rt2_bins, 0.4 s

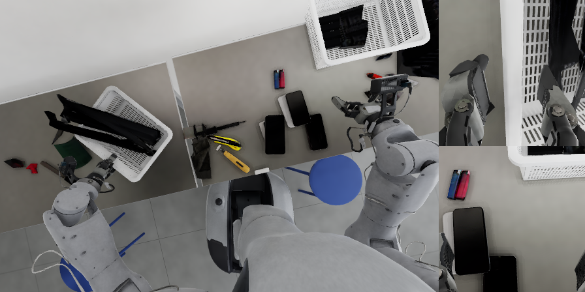R 463 -244 203, 81 12 -57, 15 -99 1, 121. L 243 638 77, 49 9 -87, 73 -58 36, 44. Camera 295 163 768, 1 4 -100, -1 -100 -4

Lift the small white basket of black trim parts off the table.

0 128 128 128 128 128 128 0 139 130 108 128 128 128 173
